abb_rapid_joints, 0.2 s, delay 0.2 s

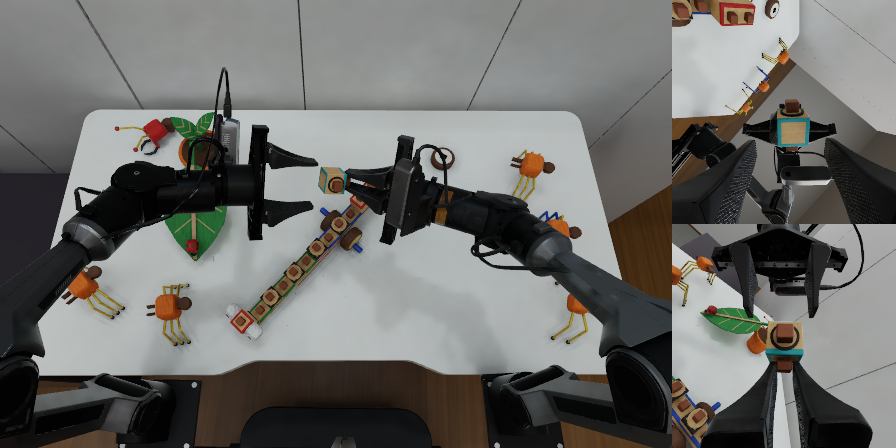R joints 16 85 -43 -71 -49 -1, 305 -37 276, 40 89 -21, 66 -12 75, 13. L joints -17 86 -54 -82 55 -19, 289 33 299, 15 -94 -31, 66 -13 74, 61. Camera -1 -1 854, 38 -1 -93, -2 -100 1
T_ROB_R: MoveAbsJ [16.3,85.4,-42.9,-71.0,-48.9,-0.8], vmax, fine, tool0;
T_ROB_R: g_MoveTo 12.9;
T_ROB_L: MoveAbsJ [-16.8,85.7,-54.3,-82.4,55.3,-19.5], vmax, fine, tool0;
T_ROB_L: g_MoveTo 60.8;

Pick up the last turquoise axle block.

T_ROB_R: g_MoveTo 0.2;
T_ROB_L: MoveAbsJ [-20.1,87.6,-55.9,-83.7,50.8,-20.4], vmax, fine, tool0;
T_ROB_L: g_MoveTo 61.5;
